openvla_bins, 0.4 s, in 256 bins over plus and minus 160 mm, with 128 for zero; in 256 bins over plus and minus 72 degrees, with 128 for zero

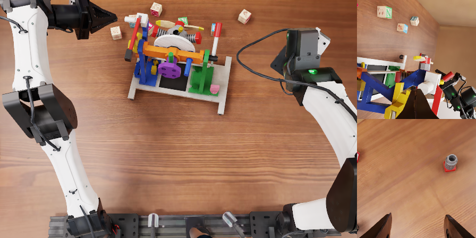R 311 -159 820, 26 -36 90, 82 57 -2, 48. L -174 -266 782, 86 -17 48, 38 -41 -83, 0. Camera 886, -1 -30 -95

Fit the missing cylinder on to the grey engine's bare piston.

185 120 173 111 129 124 128 128 128 128 128 128 128 0
